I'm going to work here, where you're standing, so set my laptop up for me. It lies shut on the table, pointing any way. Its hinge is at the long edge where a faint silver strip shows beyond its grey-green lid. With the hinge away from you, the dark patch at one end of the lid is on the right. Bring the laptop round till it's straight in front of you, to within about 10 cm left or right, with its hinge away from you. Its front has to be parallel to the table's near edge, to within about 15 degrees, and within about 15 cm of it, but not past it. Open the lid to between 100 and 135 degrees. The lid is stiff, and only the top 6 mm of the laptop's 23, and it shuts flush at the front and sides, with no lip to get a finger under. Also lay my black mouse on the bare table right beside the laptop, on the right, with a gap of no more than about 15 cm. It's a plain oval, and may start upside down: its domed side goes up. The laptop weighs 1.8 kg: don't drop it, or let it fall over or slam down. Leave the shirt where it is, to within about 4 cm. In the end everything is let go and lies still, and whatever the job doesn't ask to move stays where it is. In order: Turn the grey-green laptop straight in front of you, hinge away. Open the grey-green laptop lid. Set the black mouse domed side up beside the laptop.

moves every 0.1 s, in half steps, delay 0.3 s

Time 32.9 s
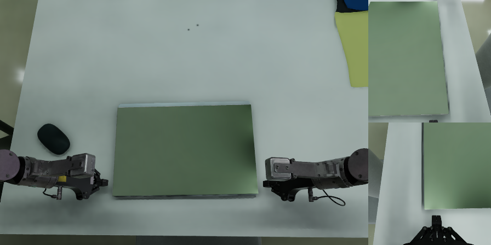C570 R539707283440580501502500600000e623606237 L443707283560580501502500400000e370607227

R502504498 L495506494
L496504498
L496504498
L496504498
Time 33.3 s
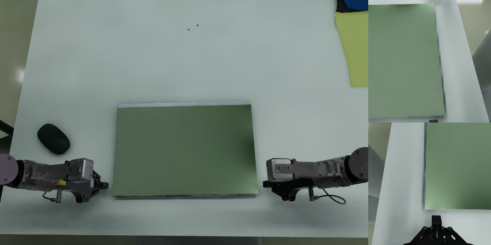C570 R539708283439579500499500600000e623606238 L443707282562579501501500400000e370607226

L496504498
L496504498
L498504498
hold
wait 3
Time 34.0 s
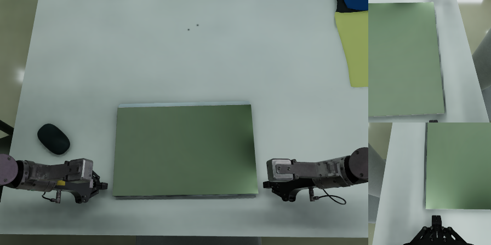C570 R539708283439579499499500600000e623606238 L443708281561579501501500400000e370607226

R498510500 L502512500
R498520500 L502522500
R498524500 L504524496
R498520500 L502520498
R494514501 L508516497
R490512501 L512514499500498498500
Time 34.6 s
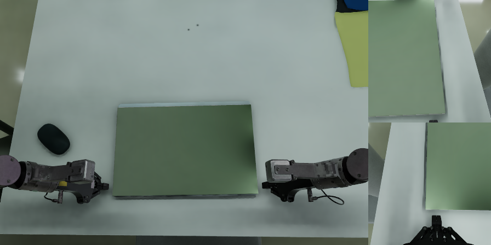C570 R539711283439579499499500600000e622607239 L443711281561579501501500400000e371608228

R492506501 L508508499
R494502501e502508496 L508502499
R492498501e502508496 L510496499
R490498499 L514496499
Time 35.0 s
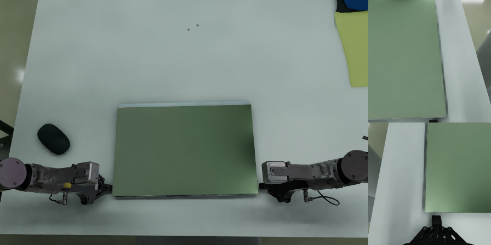C570 R537713282439579499498500600000e621608241 L444714281562579501502500400000e371609230

R490498499 L514496499
R488496501 L514496499
R488496501 L518494498
R490496501 L518494498
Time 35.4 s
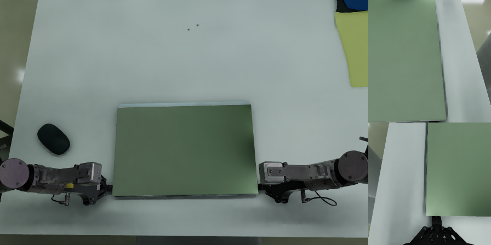C570 R536713282439579499498501600000e621609241 L445714281562579501502500400000e371609231

R490494501 L516494498
R490494501 L516492498
R490492501 L516492498
R490492501 L516494498
